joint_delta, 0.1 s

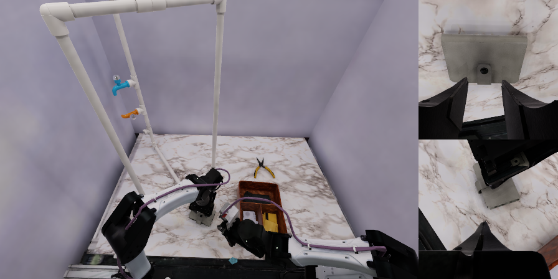R joints 71 74 30 18 18 7, 161 24 106, 56 70 -43, 78 -62 1, 0. L joints -41 97 66 -46 -5 -22, 240 99 57, 22 -8 -97, -32 -95 0, 40. Camera -85 68 834, 71 0 -71, 2 -100 1

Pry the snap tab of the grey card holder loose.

L501508480519506519499
